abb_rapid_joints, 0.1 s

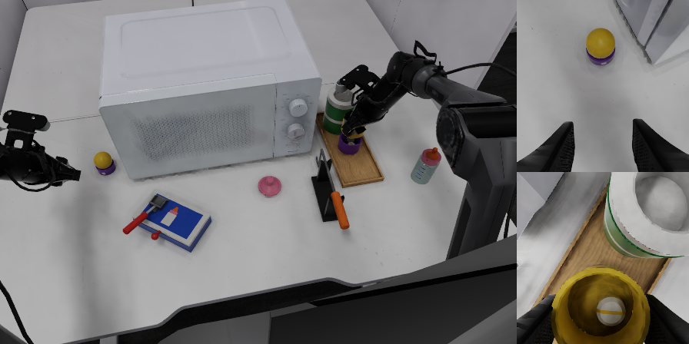R joints -8 114 -86 15 49 -46, 460 -320 97, 30 16 -94, 51 -86 1, 56. L joints 12 99 -65 -30 40 59, 407 337 149, 48 -21 -85, -40 -92 0, 39. Camera -142 37 796, 58 -12 -80, -19 -98 0
T_ROB_R: MoveAbsJ [-7.8,113.8,-85.8,14.8,48.6,-46.4], vmax, fine, tool0;
T_ROB_R: g_MoveTo 56.0;
T_ROB_L: MoveAbsJ [12.2,98.9,-64.9,-30.0,39.6,58.5], vmax, fine, tool0;
T_ROB_L: g_MoveTo 39.5;

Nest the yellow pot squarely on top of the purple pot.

T_ROB_R: MoveAbsJ [-7.8,114.3,-85.2,15.3,48.3,-46.5], vmax, fine, tool0;
T_ROB_R: g_MoveTo 51.3;
